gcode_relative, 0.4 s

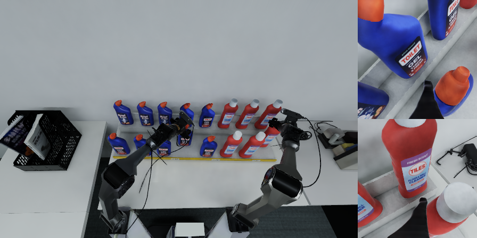R 419 -574 272, 65 -42 -63, -54 -84 2, 70. L 426 -37 237, 61 -44 -65, -72 -65 -24, 61. Camera -71 30 947, 62 -4 -79, -2 -100 3

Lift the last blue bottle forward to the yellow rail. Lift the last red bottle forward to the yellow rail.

T1 G91 G1 X6.4 Y-4.9 Z-9.0 A-0.2 B0.1 C-0.2 S19.0
T2 G91 G1 X6.0 Y-4.5 Z-8.6 A-0.1 B0.2 C0.0 S10.7
